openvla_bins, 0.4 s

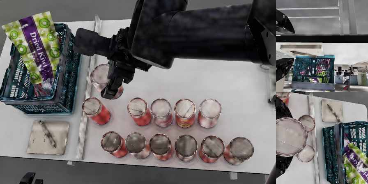R -88 -32 741, -38 28 88, 14 -92 35, 64. L -350 295 855, 12 -77 63, -13 -64 -76, 54. Camera 866, -16 -38 -91

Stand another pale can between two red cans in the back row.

124 156 124 126 125 120 122 128 128 128 128 128 128 141
